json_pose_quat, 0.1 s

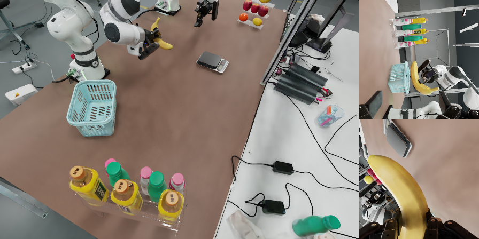R 341 -309 270, 5 86 -51, -63 -37 -68, 37. L 439 0 276, 4 -100 0, -9 0 100, 87. Camera 855 -1140 881, -21 54 -81, 89 45 7
{"right": {"position": [0.341, -0.309, 0.270], "rotation": [0.475, -0.813, 0.303, 0.147], "gripper": 0.037}, "left": {"position": [0.439, 0.000, 0.276], "rotation": [0.705, 0.707, -0.018, 0.044], "gripper": 0.087}}

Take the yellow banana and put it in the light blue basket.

{"right": {"position": [0.333, -0.333, 0.271], "rotation": [0.448, -0.825, 0.314, 0.142], "gripper": 0.000}, "left": {"rotation": [0.706, 0.707, -0.019, 0.043], "gripper": 0.088}}
